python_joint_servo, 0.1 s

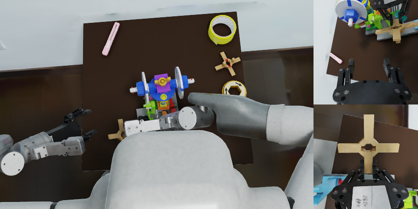R joints 49 33 -98 -98 25 19 17, 262 87 130, 0 70 -72, 98 16 15, 13. L joints -40 85 100 -109 -4 -23 6, 283 213 196, 48 -70 -52, -82 -16 -54, 56. Camera 10 23 1291, 28 -1 -96, -3 -100 0
right.servo_j([0.848, 0.578, -1.716, -1.712, 0.438, 0.329, 0.302])
right.gripper.move(0.013)
left.servo_j([-0.703, 1.490, 1.746, -1.909, -0.072, -0.398, 0.104])
left.gripper.move(0.056)

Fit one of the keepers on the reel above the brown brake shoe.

right.servo_j([0.790, 0.669, -1.669, -1.730, 0.500, 0.188, 0.277])
right.gripper.move(0.000)
left.servo_j([-0.628, 1.415, 1.794, -1.851, 0.103, -0.438, 0.388])
